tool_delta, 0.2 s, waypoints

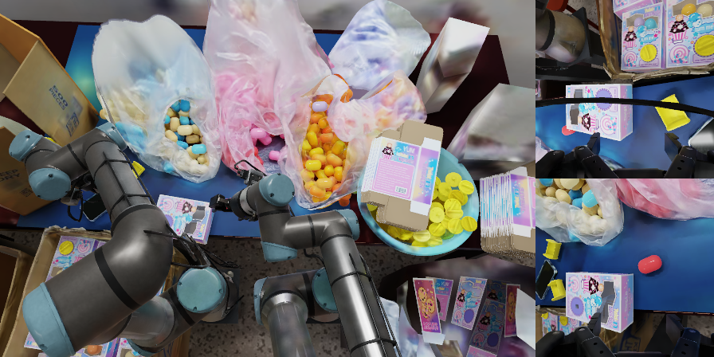R -119 1058 321, -46 88 8, 87 47 -16, 79. L -427 1058 377, 47 88 -9, -86 48 16, 80. Camera 1209, 0 93 38, 100 0 0

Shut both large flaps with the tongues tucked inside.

done
